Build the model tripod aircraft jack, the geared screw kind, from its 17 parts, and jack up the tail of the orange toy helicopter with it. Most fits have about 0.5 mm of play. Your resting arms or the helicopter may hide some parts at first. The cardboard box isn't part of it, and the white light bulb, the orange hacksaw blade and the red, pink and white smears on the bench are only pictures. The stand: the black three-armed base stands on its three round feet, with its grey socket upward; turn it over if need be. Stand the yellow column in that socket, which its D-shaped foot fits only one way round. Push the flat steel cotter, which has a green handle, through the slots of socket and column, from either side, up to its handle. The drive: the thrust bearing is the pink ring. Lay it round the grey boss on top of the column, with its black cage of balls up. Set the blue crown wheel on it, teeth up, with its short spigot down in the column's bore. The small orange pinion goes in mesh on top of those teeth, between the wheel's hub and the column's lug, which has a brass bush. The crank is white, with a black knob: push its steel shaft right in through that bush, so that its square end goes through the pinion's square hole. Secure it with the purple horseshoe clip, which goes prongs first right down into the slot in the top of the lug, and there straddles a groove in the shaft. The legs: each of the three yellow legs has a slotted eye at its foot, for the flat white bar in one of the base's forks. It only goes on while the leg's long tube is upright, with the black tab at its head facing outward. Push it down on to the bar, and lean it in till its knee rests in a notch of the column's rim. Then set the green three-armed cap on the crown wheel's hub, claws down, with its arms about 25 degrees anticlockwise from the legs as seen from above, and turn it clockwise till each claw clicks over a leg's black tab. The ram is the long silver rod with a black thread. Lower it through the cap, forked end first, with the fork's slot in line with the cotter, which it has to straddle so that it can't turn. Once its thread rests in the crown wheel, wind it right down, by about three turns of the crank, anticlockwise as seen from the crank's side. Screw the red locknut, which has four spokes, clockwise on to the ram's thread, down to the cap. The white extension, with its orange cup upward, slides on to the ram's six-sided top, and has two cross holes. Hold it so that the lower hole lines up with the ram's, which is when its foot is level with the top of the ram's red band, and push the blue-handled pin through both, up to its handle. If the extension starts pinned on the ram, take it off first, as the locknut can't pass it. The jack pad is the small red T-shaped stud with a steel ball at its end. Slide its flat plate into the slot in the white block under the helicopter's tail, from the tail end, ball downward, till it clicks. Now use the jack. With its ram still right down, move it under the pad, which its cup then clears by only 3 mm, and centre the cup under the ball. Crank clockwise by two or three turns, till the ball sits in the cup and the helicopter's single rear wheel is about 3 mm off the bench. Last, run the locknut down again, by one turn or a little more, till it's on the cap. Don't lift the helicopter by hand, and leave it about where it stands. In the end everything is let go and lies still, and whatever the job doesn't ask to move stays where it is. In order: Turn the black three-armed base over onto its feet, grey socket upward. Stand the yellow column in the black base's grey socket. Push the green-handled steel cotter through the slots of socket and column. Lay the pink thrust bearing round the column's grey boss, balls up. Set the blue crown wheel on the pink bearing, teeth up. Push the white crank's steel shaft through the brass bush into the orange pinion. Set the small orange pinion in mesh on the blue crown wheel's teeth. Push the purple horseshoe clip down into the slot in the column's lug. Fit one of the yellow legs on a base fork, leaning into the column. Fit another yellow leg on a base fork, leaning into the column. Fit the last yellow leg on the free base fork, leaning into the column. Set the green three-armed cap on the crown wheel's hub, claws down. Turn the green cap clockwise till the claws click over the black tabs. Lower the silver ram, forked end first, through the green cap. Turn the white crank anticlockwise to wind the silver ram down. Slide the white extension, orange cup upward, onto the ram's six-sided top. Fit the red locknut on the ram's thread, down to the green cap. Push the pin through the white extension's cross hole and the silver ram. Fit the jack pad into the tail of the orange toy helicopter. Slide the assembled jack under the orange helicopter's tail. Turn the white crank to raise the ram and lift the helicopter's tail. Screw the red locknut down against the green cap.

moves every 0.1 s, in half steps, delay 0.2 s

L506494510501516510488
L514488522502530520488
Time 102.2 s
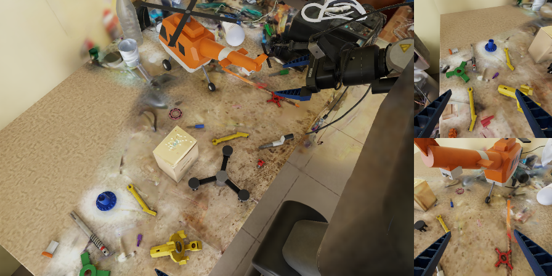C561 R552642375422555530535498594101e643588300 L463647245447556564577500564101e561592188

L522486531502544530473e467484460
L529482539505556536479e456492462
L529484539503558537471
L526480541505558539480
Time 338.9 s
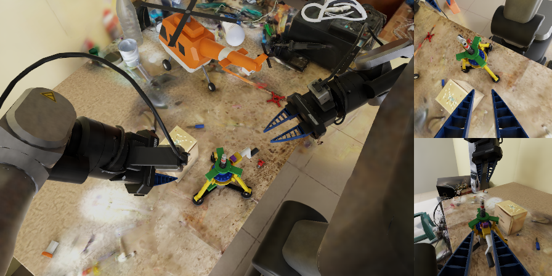C561 R536634324412526459458500591026e647571348 L479632300556582512489522403027e461546236

R501514504499496499500 L401520457513550550500
R501530507495492497500 L402526459510552547500e499498466
R502548514493488495505 L405534459509554546500e501508465
R502558514493486495505 L406538458507554544500
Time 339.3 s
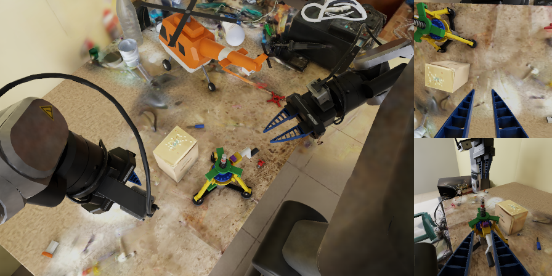C561 R536636324413526458456501590026e645573349 L457635291525597508447520417027e461540228

R500564518493486495500 L408544456503554543500
R499564517492484494500 L409550455500556543500
R500562518492484494500 L412558455498556540500
R499562517493484495500 L414564454496558538500
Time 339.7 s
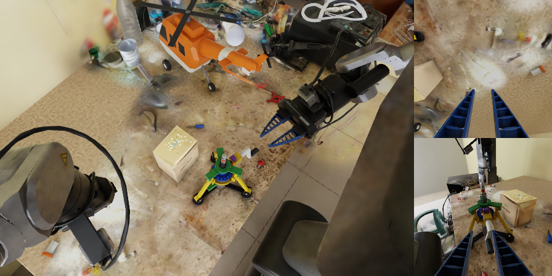C561 R537648327419526448448508585030e638580354 L437643283494599508415500447027e461542222

R499550514495488497500 L411574454493558538500e504552478
R498538513497492497500 L412580452489558536500e507562483
R498520507 L416586457487558533500
R499506501 L418586458487560533500
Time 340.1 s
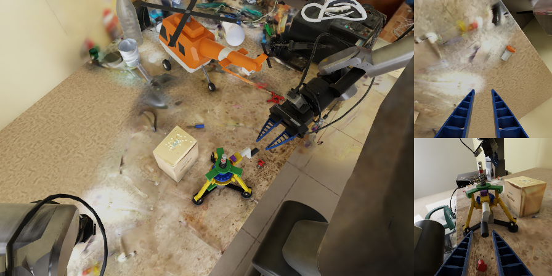C561 R537658330425526439440514579030e627587356 L417657275470595513405471489027e461549218

Re502506493 L434572462489546526500
Re502506493 L454556469490532519500
L477526489495516510500e508534501
L495510494e505516493
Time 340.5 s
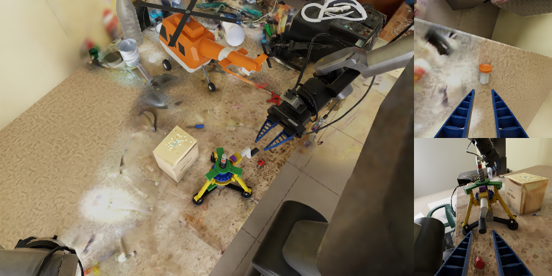C561 R537660330426526438439514578030e625589356 L402672268456588520416452527027e463561219

hold
hold
hold
hold
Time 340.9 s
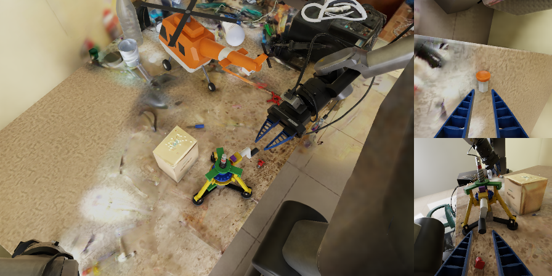C561 R537660330426526438440514578030e625589356 L400674266455587520419451532027e464565220

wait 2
R482508486 L491516505501502499500
R466514471 L482532510500504497500
R464512471 L484530512
R471508480 L487520512e513536521
R484504491 L490516506e514534509
R495502497 L497520503
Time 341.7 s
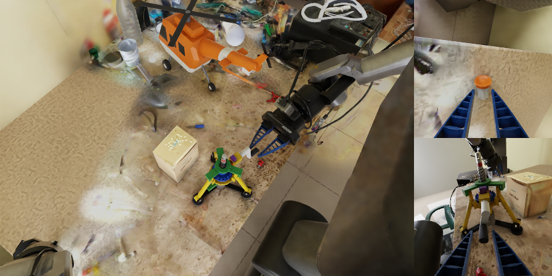C561 R532662326426526438440515578030e623592355 L397679268456587521419452533027e465569225

R499502501499500499469 L498510504501498499474
R499502501499500499469 L504506502501500499474
R499500501500500500483 L510510499499502499485
R499500499500500500487 L510510499499500499485
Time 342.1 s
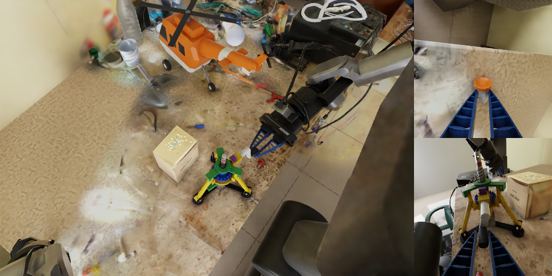C561 R531662325426526438440515578016e622592354 L395680269455587522419451532016e467574227

R500500500500500500487 L510510499497500497485
R500500500500500500487 L510510499
L513510499
L513510499
